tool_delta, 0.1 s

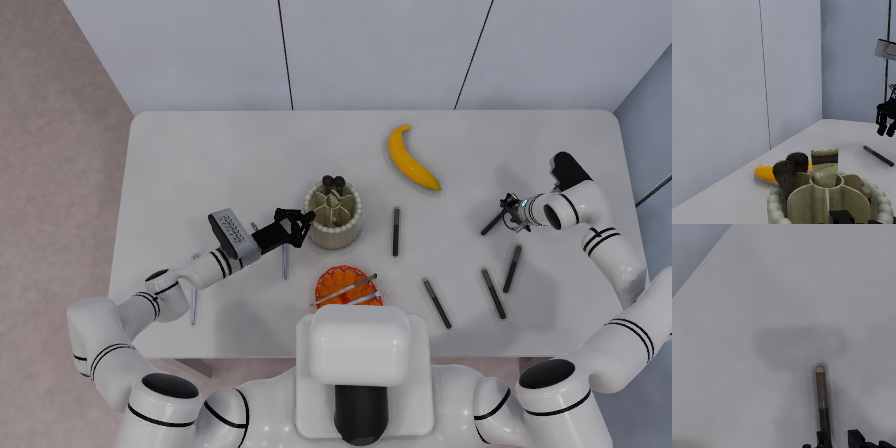R 378 1200 471, -1 95 32, 68 24 -70, 20. L -52 1143 445, 79 25 56, 57 0 -82, 0. Camera 1269, 0 94 35, 100 0 0

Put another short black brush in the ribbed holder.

R497499501500499500500 L500500500
